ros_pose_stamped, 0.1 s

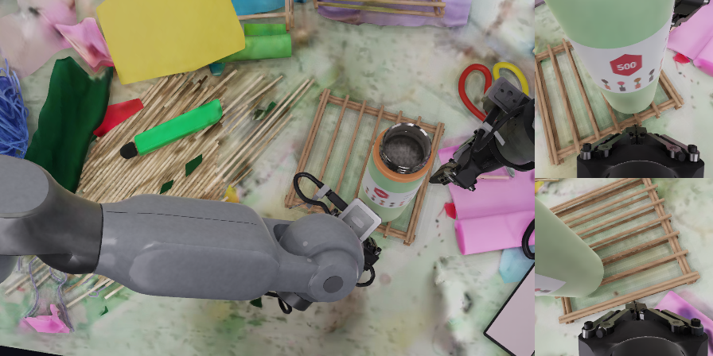R 510 -267 12, 3 37 -93, 83 -52 -18, 0. L 429 -156 14, 41 -28 -87, -66 -75 -7, 0. Camera 121 -28 1081, 34 1 -94, 3 -100 0
right_pose: {position: {x: 0.5100, y: -0.2666, z: 0.0116}, orientation: {x: -0.867, y: -0.461, z: -0.102, w: 0.160}}
right_gripper: {position: 0.0000}
left_pose: {position: {x: 0.4288, y: -0.1565, z: 0.0139}, orientation: {x: 0.901, y: -0.350, z: 0.249, w: 0.057}}
left_gripper: {position: 0.0000}

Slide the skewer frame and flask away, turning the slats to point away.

right_pose: {position: {x: 0.5129, y: -0.2666, z: 0.0125}, orientation: {x: -0.868, y: -0.457, z: -0.104, w: 0.162}}
left_pose: {position: {x: 0.4396, y: -0.1594, z: 0.0138}, orientation: {x: 0.896, y: -0.359, z: 0.254, w: 0.053}}
left_gripper: {position: 0.0003}
